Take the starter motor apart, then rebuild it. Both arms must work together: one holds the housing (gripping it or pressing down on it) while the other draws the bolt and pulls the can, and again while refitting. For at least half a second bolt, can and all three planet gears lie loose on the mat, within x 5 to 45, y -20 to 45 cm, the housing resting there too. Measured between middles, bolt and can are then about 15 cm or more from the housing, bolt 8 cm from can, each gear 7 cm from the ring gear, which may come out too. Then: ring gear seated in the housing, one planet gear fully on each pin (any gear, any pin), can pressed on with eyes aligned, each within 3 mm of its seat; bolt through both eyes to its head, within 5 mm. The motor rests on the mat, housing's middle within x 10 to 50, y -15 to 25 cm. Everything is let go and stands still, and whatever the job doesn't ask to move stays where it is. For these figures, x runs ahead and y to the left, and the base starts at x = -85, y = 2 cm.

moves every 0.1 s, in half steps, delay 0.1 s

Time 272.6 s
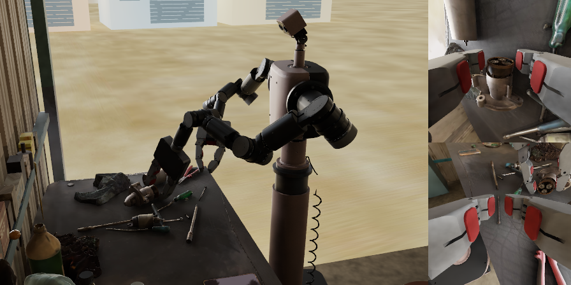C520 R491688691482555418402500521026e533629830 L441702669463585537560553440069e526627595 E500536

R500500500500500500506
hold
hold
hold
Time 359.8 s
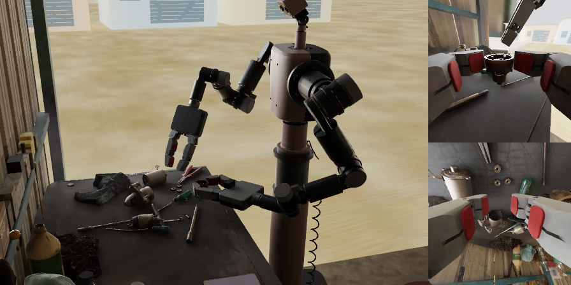C520 R459684688471589464578500437053e520627763 L486689659422506563563500578026e615648588 E500536

hold
hold
hold
hold
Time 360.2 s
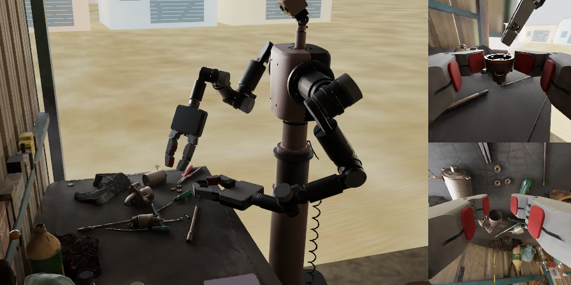C520 R459684688471589464578500437051e520627763 L486689659422506563563500578026e615648588 E500536

hold
R500500500500500500505
R500500500500500500505
hold
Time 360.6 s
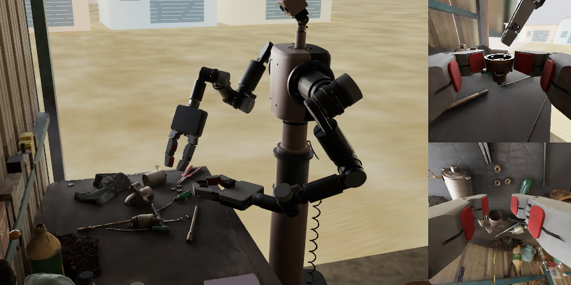C520 R459684688471589464578500437053e520627763 L486689659422506563563500578026e615648588 E500536

hold
R503506506502500500506
R509516515504498498507
R514528525504498496496
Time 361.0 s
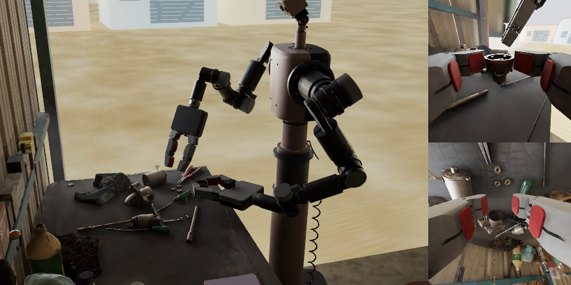C520 R459684689471589464578500437056e521627763 L486689659422506563563500578026e615648588 E500536

R517534534504500496500
R519538532504500496496
R518538528506498497500
R508538519
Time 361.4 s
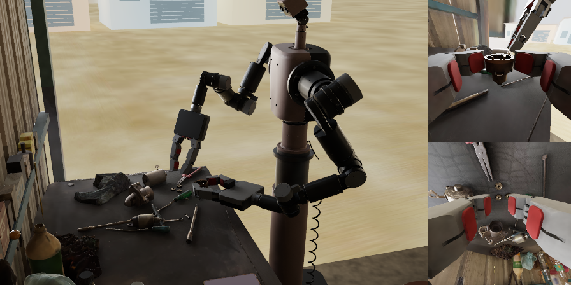C520 R463692695474591467578500438040e523631767 L486689659422506563563500578026e615648588 E500536

R501536508502500498505
R498534500
R495532492
R495524494e513510489
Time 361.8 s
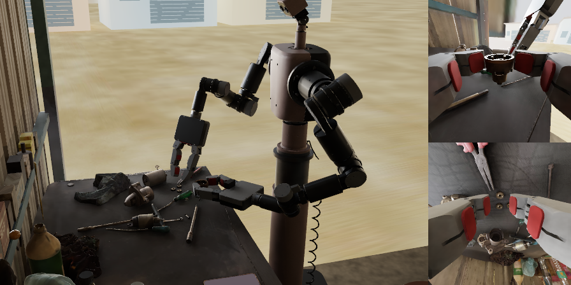C520 R463699696475592469578500438045e524633768 L486689659422506563563500578026e615648588 E500536

R498516496e513508489
R500506496
hold
hold
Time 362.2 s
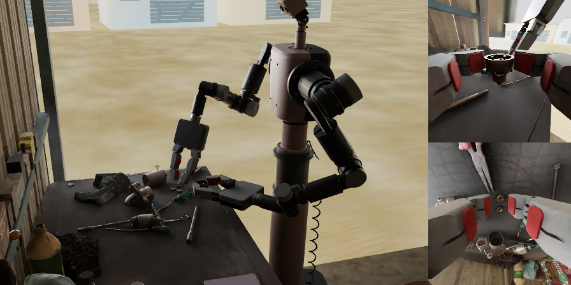C520 R463703696475592469579500438040e526634767 L486689659422506563563500578026e615648588 E500536

hold
hold
hold
hold
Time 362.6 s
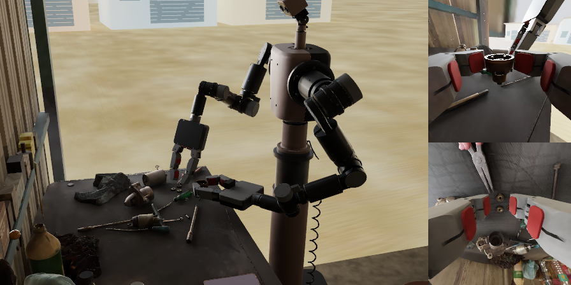C520 R463703696475592469579500438045e526634767 L486689659422506563563500578026e615648588 E500536

hold
hold
hold
hold
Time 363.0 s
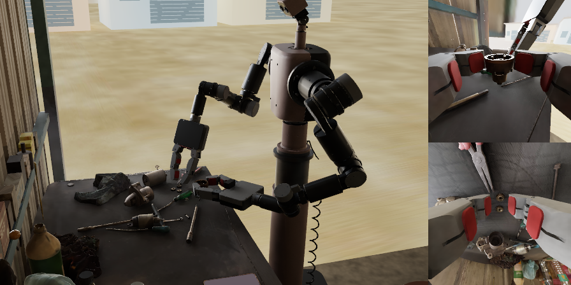C520 R463703696475592469579500438040e526634767 L486689659422506563563500578026e615648588 E500536

hold
hold
hold
hold
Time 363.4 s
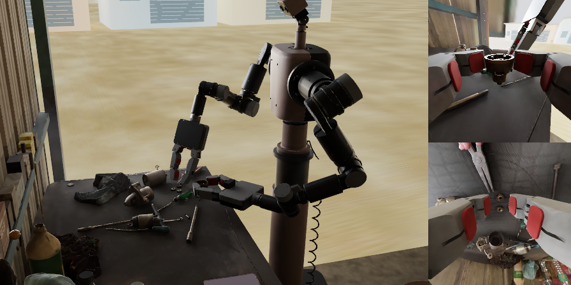C520 R463703696475592469579500438045e526634767 L486689659422506563563500578026e615648588 E500536

hold
hold
R496510496500500500494
R495520490498500500494
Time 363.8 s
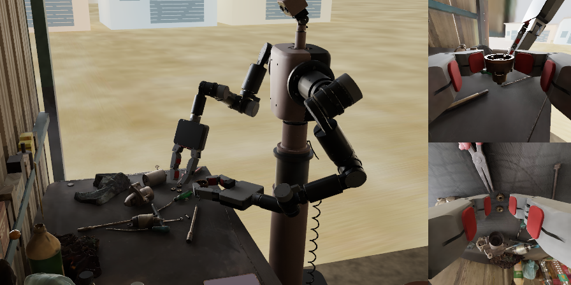C520 R462703695475592469579500438040e526634766 L486689659422506563563500578026e615648588 E500536

R495518492
R496514496
R498510496
R498506498
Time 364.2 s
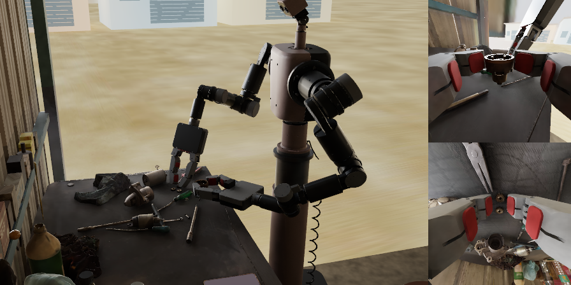C520 R461706694475592468579500438036e526634766 L486689659422506563563500578026e615648588 E500536

R498504498500500500496
hold
hold
R500502500
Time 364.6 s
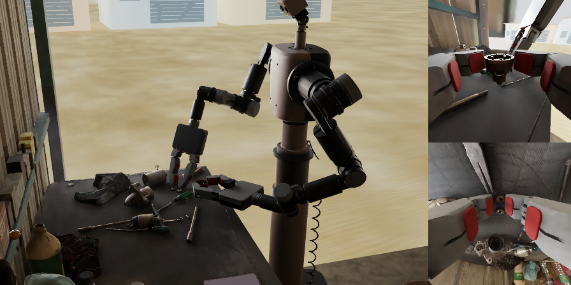C520 R461707694475592468579500438030e527634766 L486689659423506563563500578026e614648588 E500536

R500502500500500500492
R500502498500500500492
R500502496500500500496
hold
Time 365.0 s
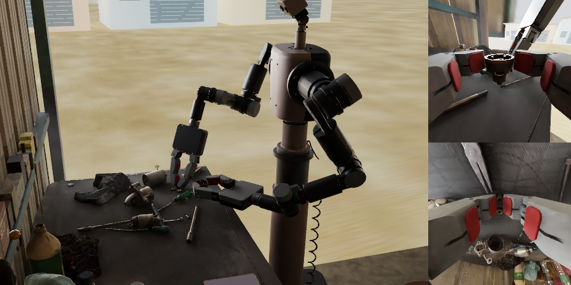C520 R461708693475591468578500438019e527634766 L486689659423506563563500577026e614648588 E500536

R500500500500500500506
hold
hold
hold
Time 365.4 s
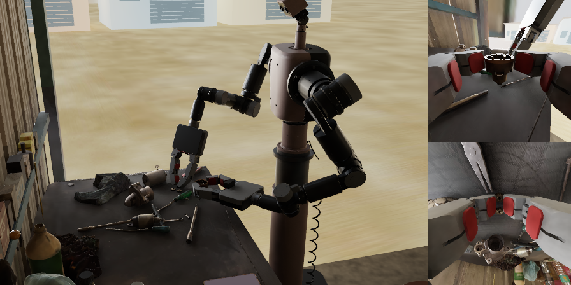C520 R461708693475591468578500438017e527634766 L486689659423506563563500577026e614648588 E500536

R500488500
R500478500
R500460498
R500446496
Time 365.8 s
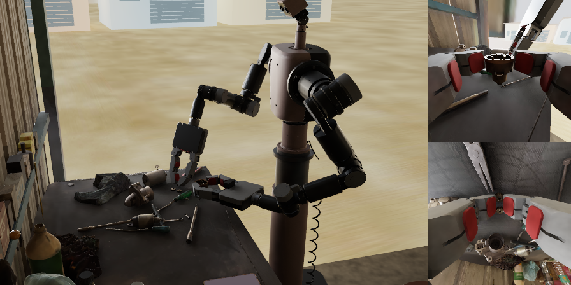C520 R461706694475592469579500438017e526634766 L486689659423506563563500578026e614648588 E500536

R499438482 L487500511
R500434472 L476502524
R501430466 L461500541
R501428464 L448500552
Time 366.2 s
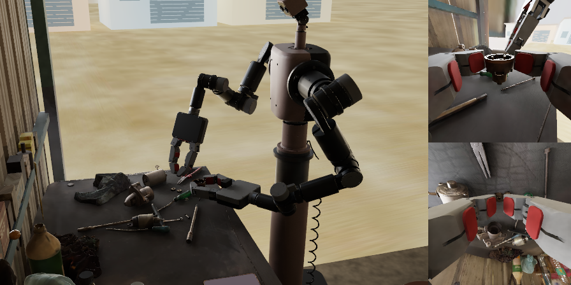C520 R462691690475592469579500438017e522627761 L482689663422506563563500578026e611649590 E500536

R499428464500502502500 L443498555
R499428464 L441498553
R500454476e474458494 L444500551
R499480488e477472510 L447500552502502500490
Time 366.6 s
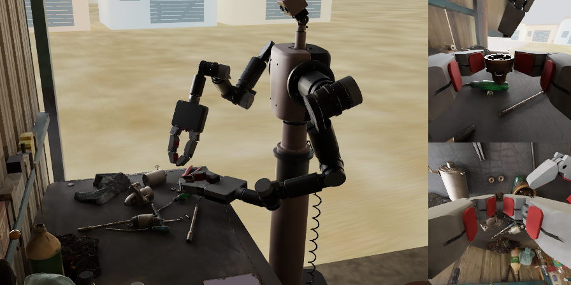C520 R462678683474591469578501437017e519619753 L472690672422506563563500578026e600651596 E500536

R498496500 L463498537
R500502500 L474496520
R500506500 L487498509e483502491
R500508500 L496498502e494504481
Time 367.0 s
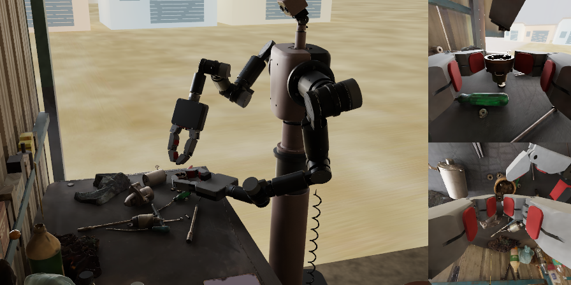C520 R462676682474591468578500437017e516616755 L463690681423505563563499577026e590650600 E500536

R500514500e495500512
R500518500e495502514
R498520502
R500522500
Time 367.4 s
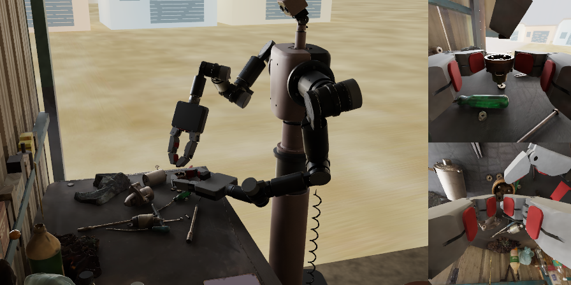C520 R462679681474591468578500437017e516617757 L463690681423505563563499577026e589651598 E500536

R500512502
Le497502488
Le497502488
hold
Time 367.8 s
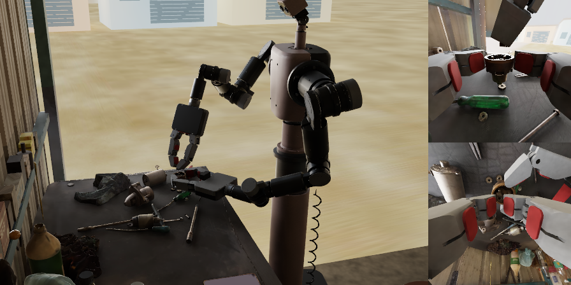C520 R462681682474591468578500437017e516618757 L463690681423505563563499577026e589651597 E500536

hold
hold
hold
hold
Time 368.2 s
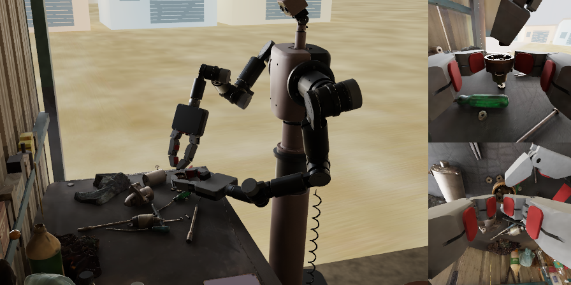C520 R462681682474591469578500437017e516618757 L463690681423506563563499577026e589651597 E500536

hold
hold
R502510500
R504518502
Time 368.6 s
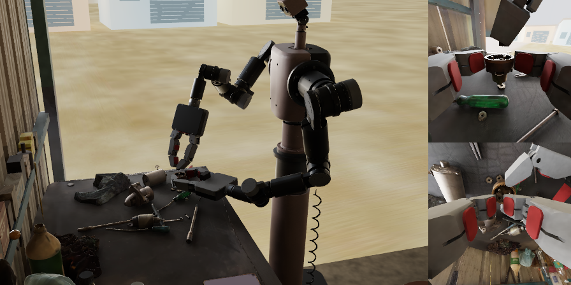C520 R462682682474591468578500437017e516619758 L463690681423505563563499577026e588651597 E500536

R504516504
R504512502
R502508500
R500506498
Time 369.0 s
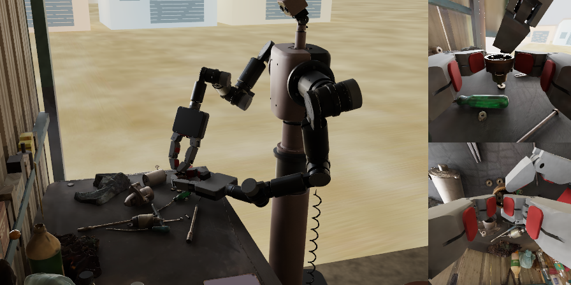C520 R462685683474591469578500437017e517620759 L463690681423505563563499577026e588651597 E500536

hold
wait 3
R500502500
R500504500
hold
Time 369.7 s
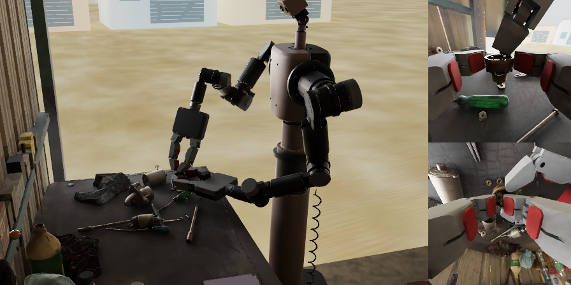C520 R462685682474591468578500437017e517621759 L463690681423505563563499577026e588651597 E500536

hold
hold
hold
R500498500500500500509
R502498500500500500509
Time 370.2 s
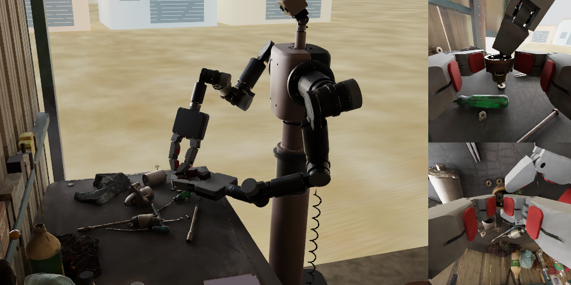C520 R462686682474591468578500437020e517621759 L463690681423505563563499577026e588651597 E500536

R502498500500500500508
R500496500500500500509
hold
hold
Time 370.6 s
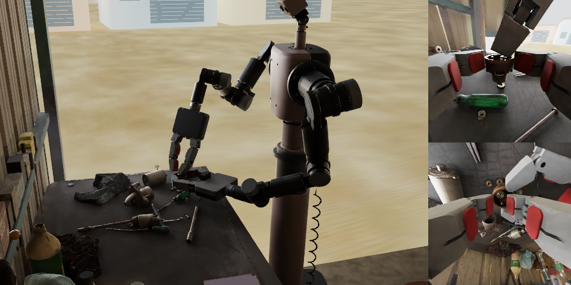C520 R462686682474591469578500437032e517621759 L463691682423506564564499577026e588651597 E500536

R500492500
R500484500
R500476500500500500509
R500470498500500500511
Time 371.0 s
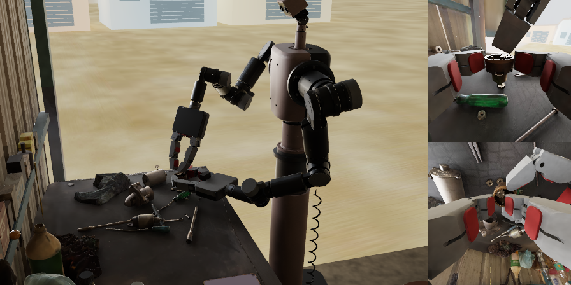C520 R462684683474592469578501437033e517620758 L463691682423506564564499577026e588651597 E500536

R500476498
R500482498
R500492498500500500505
R498498498500500500506
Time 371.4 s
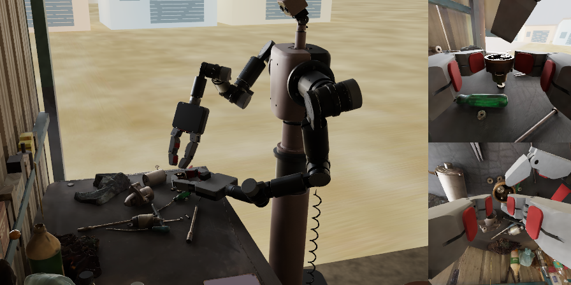C520 R462679683474592469578501437038e516618757 L463691682423506564564499577026e588651597 E500536

R500498500
R500498500500500500505
hold
hold
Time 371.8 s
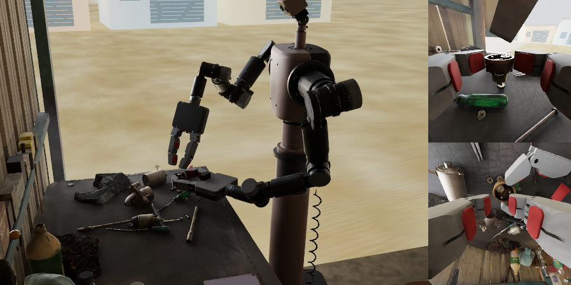C520 R462679683474592469578501437043e516617757 L463691682423506564564499577026e588651597 E500536

hold
hold
hold
hold
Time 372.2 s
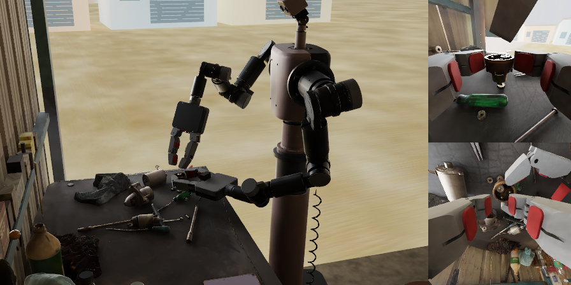C520 R462679683474591469578501437040e516617757 L463691682423506564564499577026e588651597 E500536

hold
hold
hold
R500500500500500500505 L513500487
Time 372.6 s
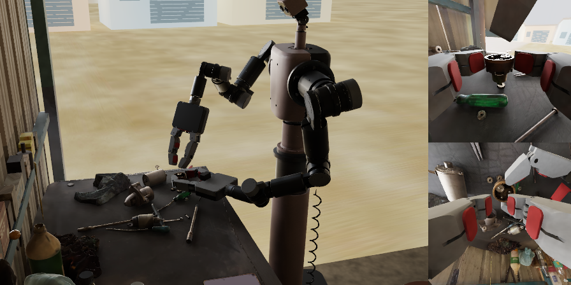C520 R462679683474591469578501437038e516617757 L463691682423506564564499577026e588651597 E500536

R500500500500500500505 L524498476
L541500461
L554498448
L559502445
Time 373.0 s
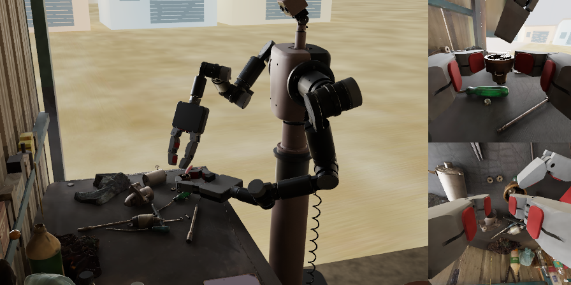C520 R462679683474591469578501437042e516617757 L469690675423505563563499577026e596652592 E500536

L559502445
R500508504500510500500 L555500446
R497516508500520500500 L552500448
R497526512500530500506 L537502463
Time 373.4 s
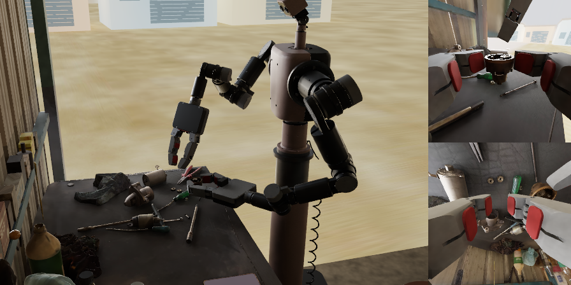C520 R462680683472591470574500432038e517619757 L482689664423505564564499577026e608650585 E500536

R497534514500538500507 L524502476
R499538514500540498500 L511500489e514494505
R497540516500542500500 L504500498e505498510
R495540514500542500500
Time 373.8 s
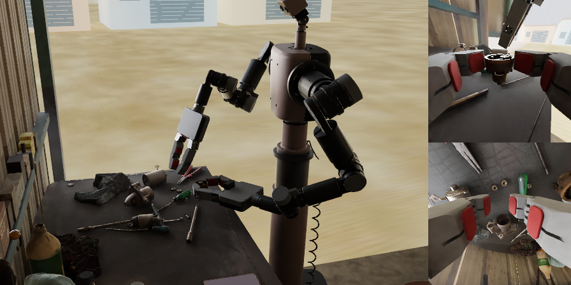C520 R461687686465591480551500414044e521623753 L486689659423506564564499577026e613649583 E500536

R497540512500540498500
R493538507500526500500
R492536503500514500500
R490534501500506500500
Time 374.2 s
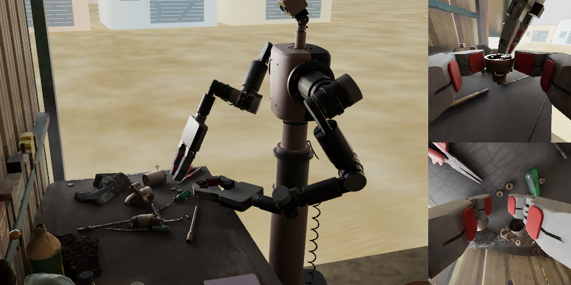C520 R459696689461591489528500404039e525625749 L486689659423506564564500577026e613649583 E500536

R488532497
R490522499e509504493
R494514501e509502491
R500508498
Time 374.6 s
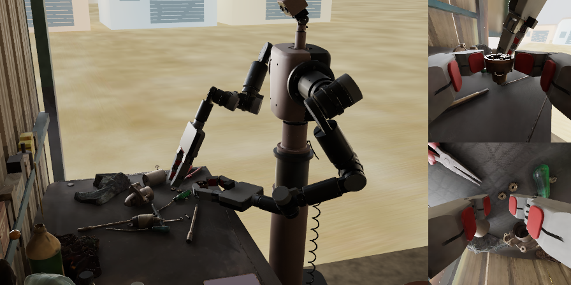C520 R457701689460591490526501404045e527626748 L486689659423506563564500577026e613649583 E500536

hold
hold
hold
hold
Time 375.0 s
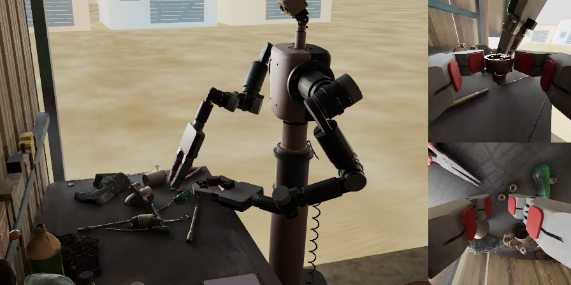C520 R457702689461591490526500403040e527627748 L486689659423506563564499577026e613649583 E500536

hold
hold
hold
hold
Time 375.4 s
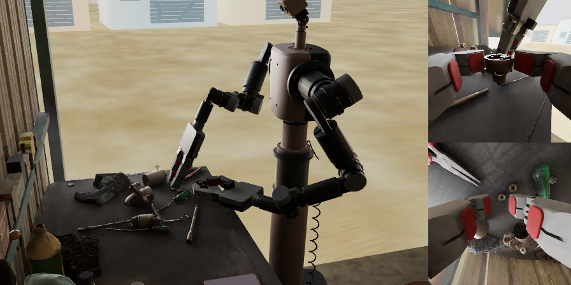C520 R457702689461591490526500403044e527627748 L486689659423506563564499577026e613649583 E500536

hold
hold
R496510496500502500495
R493520491500502498495
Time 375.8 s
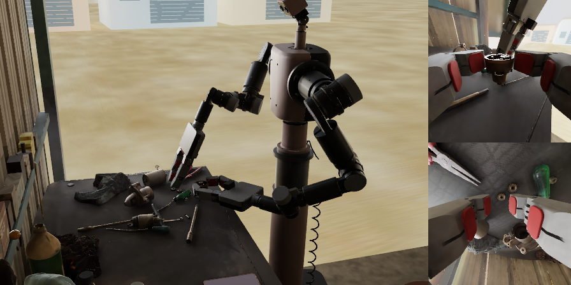C520 R457703688461591490526500403040e527626748 L486689659423506563564499577026e613649583 E500536

R493518493
R492514497
R496510500
R498506500
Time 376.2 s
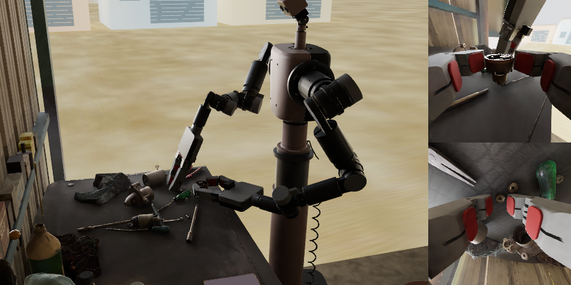C520 R455707687461592490526500403037e527625747 L486689659423506564564499577026e613649583 E500536

R498504498500500500496
hold
R500502500
R498502500
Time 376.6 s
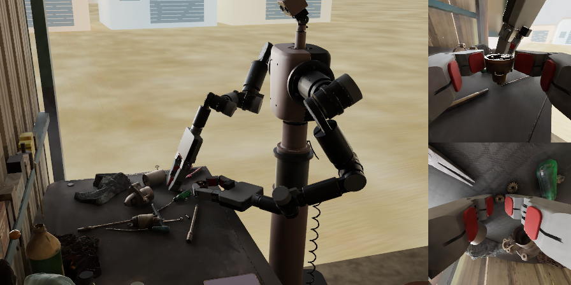C520 R455707687461592490526500403031e527625746 L486689659423506564564499577026e613649583 E500536

R498502500500500500493
R500502502502500500494
R500502500500500500494
R498500498500500500495
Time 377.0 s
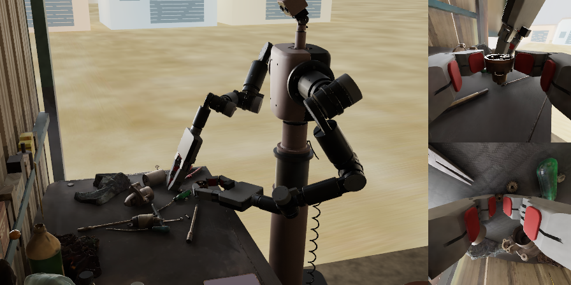C520 R455708686461592490526500403020e527625746 L486689659423506564564499577026e613649583 E500536

R500500500500500500505
R500500500
hold
hold
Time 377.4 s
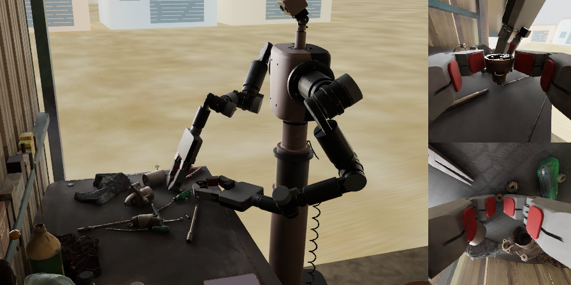C520 R454708686461592490526500403016e527625746 L486689658423506563563499577026e613649583 E500536

R500488500
R502476500
R504458498
R506446495
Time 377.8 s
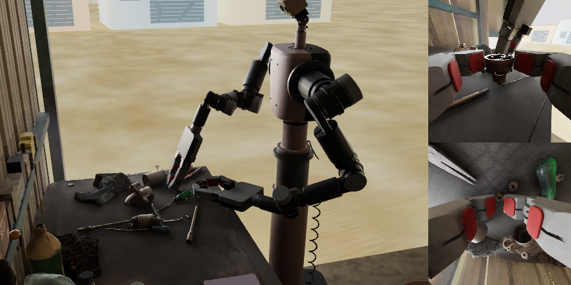C520 R455705687461592491525501403016e526624746 L486689658423506563563499577026e613649583 E500536

R514440483500478500500 L487500511
R520438474500456500500 L474502524
R522436474498452502500 L458500541
R525432472498452502500 L447500552
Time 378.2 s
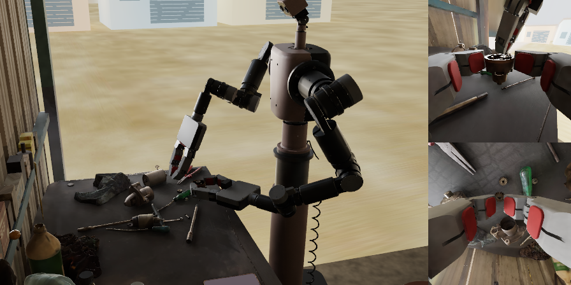C520 R459692683465592482546501411016e523622747 L482690662423506563563499578026e609650585 E500536

R525432472500454500500 L445498555
R525432470500454500500 L443498557
R516454479498468500500 L445500553
R507476491498484500500e481480516 L447498552
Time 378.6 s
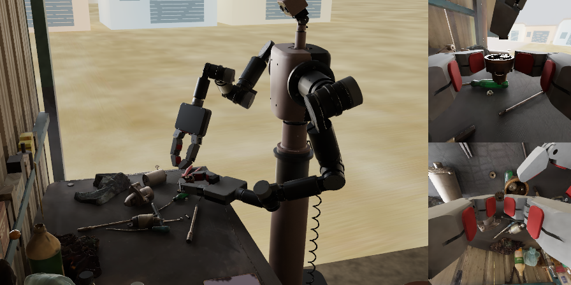C520 R464678676473592470574500433016e518617750 L470690674423505563563499577026e598652592 E500536

R502494498500492500500e485486515 L463498537
R498502502 L476496522
R500506500 L489500511
R500508500 L496500502
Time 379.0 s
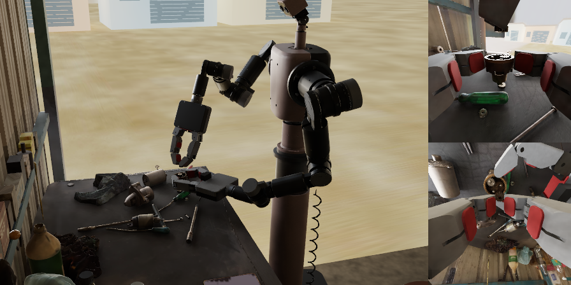C520 R465676676475592469577500437016e516614752 L463690681423505563563499577026e589651597 E500536

R500512502
R500518502
R500520500
R500522500 Le495504486
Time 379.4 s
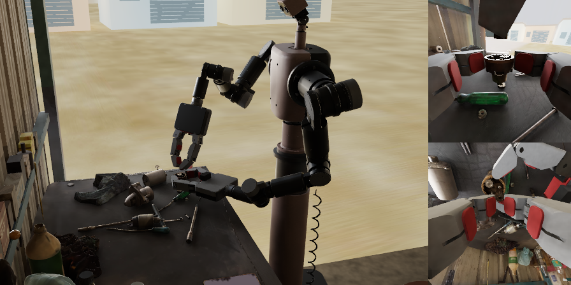C520 R465679676475592469577499437016e517616753 L463691681423506564564499577026e589651598 E500536

R500512502 Le495504486
hold
hold
hold
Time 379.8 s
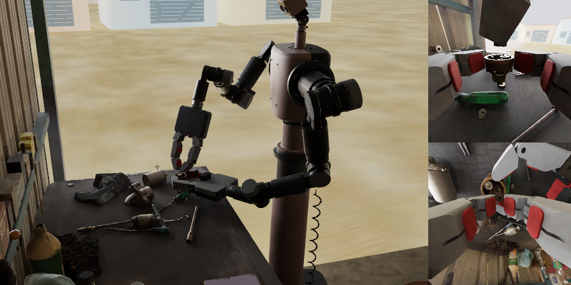C520 R465682676475592469577499436016e517617753 L464691681423506564564499577026e588651596 E500536

hold
hold
hold
hold
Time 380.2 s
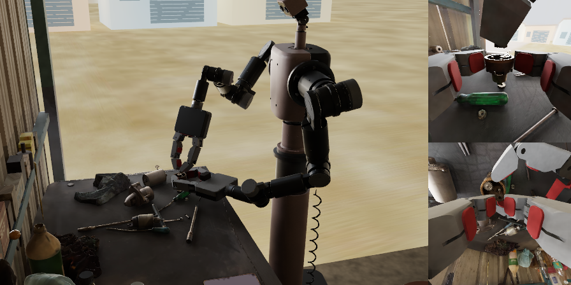C520 R465682676475592469577499437016e517617753 L463691681423506563563499577026e588651596 E500536

hold
R500510500
R500520502
R502518502
R502512502
